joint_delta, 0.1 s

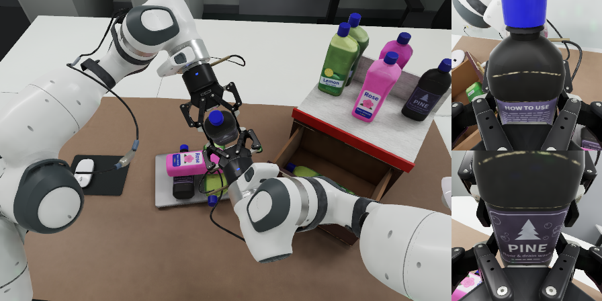R joints 12 -4 34 -130 -142 136 137, 517 49 315, 92 38 2, 36 -89 27, 73. L joints -4 34 -31 -56 -32 65 127, 481 44 350, -65 -46 -60, -36 89 -28, 74. Camera -4 -7 924, 60 6 -80, 8 -100 -1

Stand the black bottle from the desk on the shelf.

R497506496505475514513479 L503497500493499499504478
